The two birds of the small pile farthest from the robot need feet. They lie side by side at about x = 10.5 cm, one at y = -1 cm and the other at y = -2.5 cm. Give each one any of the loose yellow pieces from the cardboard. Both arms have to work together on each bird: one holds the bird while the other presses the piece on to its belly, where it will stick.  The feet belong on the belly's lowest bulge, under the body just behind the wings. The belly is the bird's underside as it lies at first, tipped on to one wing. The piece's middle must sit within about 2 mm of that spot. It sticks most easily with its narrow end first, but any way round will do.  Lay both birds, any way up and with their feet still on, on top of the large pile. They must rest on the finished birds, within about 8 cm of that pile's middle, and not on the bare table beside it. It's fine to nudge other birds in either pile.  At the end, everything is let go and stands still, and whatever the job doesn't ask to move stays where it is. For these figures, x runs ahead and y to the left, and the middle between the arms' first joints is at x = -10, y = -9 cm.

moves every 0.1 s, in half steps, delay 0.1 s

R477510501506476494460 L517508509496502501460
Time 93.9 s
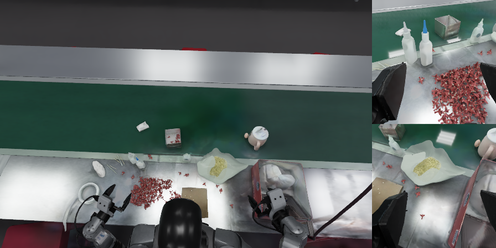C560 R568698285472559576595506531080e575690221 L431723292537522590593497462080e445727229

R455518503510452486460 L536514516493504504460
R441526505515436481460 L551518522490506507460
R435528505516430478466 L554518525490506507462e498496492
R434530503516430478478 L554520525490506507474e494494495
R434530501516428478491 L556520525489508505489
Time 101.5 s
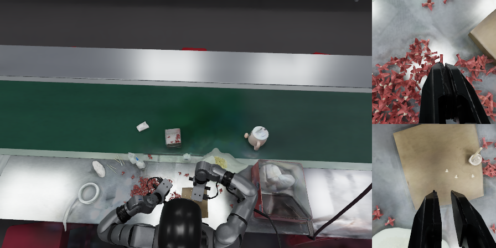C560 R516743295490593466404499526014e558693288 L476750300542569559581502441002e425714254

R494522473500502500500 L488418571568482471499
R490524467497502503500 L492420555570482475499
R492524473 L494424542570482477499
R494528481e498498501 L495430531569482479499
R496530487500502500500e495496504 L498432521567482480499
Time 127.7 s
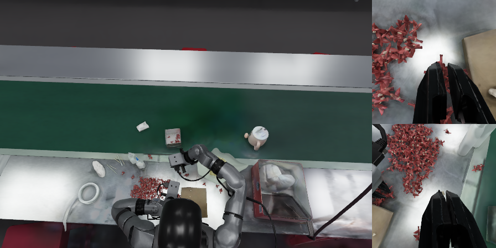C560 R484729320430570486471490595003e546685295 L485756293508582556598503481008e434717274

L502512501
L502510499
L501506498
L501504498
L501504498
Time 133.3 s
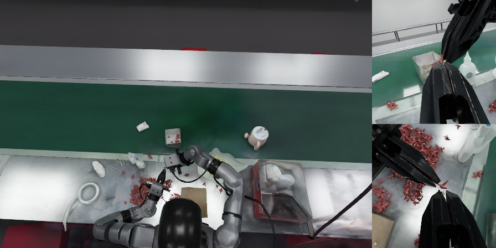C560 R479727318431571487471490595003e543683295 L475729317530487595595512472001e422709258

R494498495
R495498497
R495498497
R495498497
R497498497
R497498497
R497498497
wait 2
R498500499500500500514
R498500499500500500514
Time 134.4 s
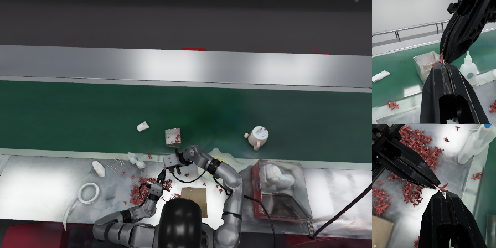C560 R479727318430571487472490595007e543683295 L474729317529486595595513473001e422709257

R500500500500500500509
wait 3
R505500503
R512500505
R522502510
R532508517
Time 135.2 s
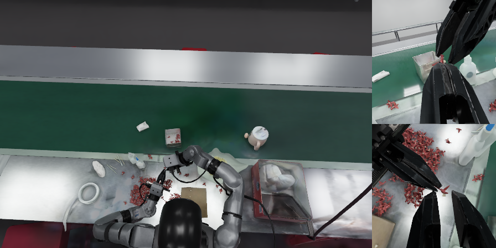C560 R479726318430570486470489595016e544683295 L475729317530487594595513472001e422709257

R530510516
R521510513
R512508507
R512508507
R512510507
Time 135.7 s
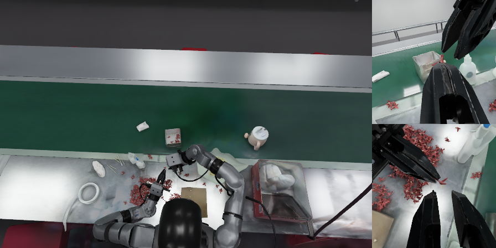C560 R481726319429569486470489595016e545684295 L475729317529487595595513472001e422709257

R511510507
R507508504
R505506503
R504504501
hold
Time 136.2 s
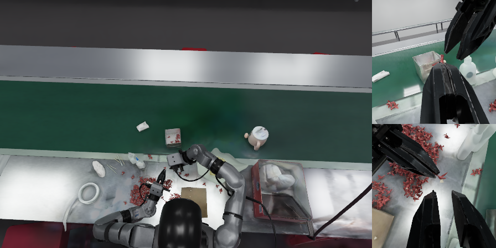C560 R483727320430570486471490595016e546683295 L475729317529487595595513472001e421707257

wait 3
R518492497 L467524481477494499500
R534486494 L433548460452488500500
R545480490 L414566445435484499500
R542476485 L415566442434484495500
R541474483 L425582445431490494500
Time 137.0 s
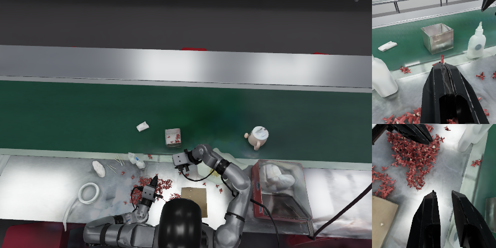C560 R491725319431572488473490596016e552682292 L461738307522519596597506477001e418697254

R539472484 L432596448432496496500
R539472484 L452592460446500495500
R540472486 L463584469462500499500
R522480489 L480554481479500500500
R504488493 L486530490489500503500
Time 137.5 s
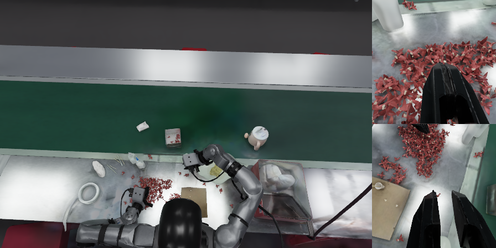C560 R501720317431571488473490596016e559679289 L452754298522550584597494478001e417689254

R494492495 L492512494
R495494497 L494508495
R495494497 L494506495
R496496499 L494506495
R498496499 L495504497
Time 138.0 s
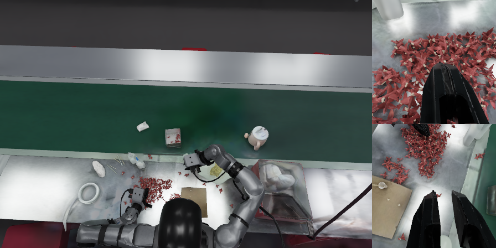C560 R500720317430570487472490595016e560679288 L452755298522552583597495478001e417690254

L497504497
hold
hold
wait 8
L501500502500500500514
L501500502500500500510
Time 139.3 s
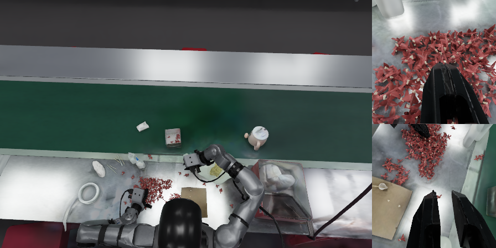C560 R500719317430570487472490595016e560679288 L451755297522552582597495477003e417689254

L500500500500500500506
hold
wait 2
L501494502
L501488502
L501474502501500498535
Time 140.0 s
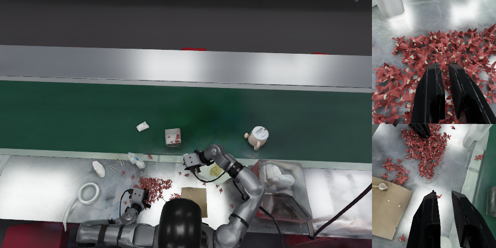C560 R500719317430570487472490595016e560679288 L451755297522553582597496477010e417688254

L501464502501500498535
L506446513511500495522
L513434523522498491505
L512450519520498492500
L509474510511500495500
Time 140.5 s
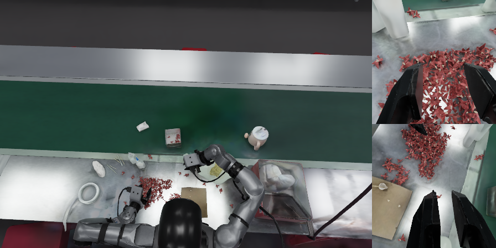C560 R500719317430570487472490595016e560679288 L452745300523544587597495477044e418683255

L503492503
L502496501
hold
hold
hold
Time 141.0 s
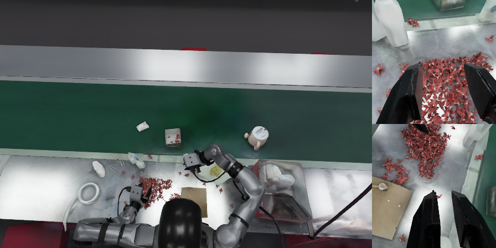C560 R500719317430570487472490595016e560679288 L452744301523543587597495477044e418683255

hold
hold
hold
hold
hold
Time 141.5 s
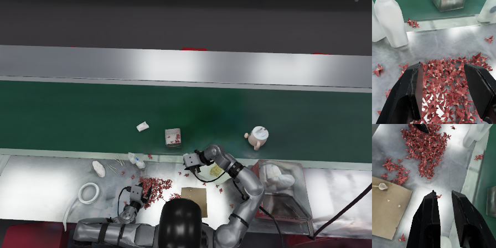C560 R500719317430570487472490595016e560679288 L453744301523543587597495477044e418683255

hold
hold
hold
hold
hold
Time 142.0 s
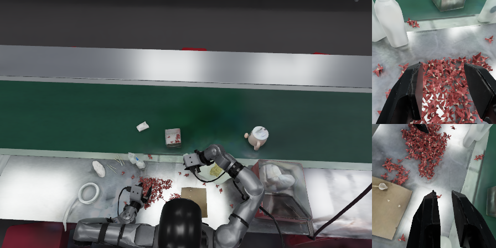C560 R500719317430570487472490595016e560679288 L453744301523543587597495477044e418683255

done
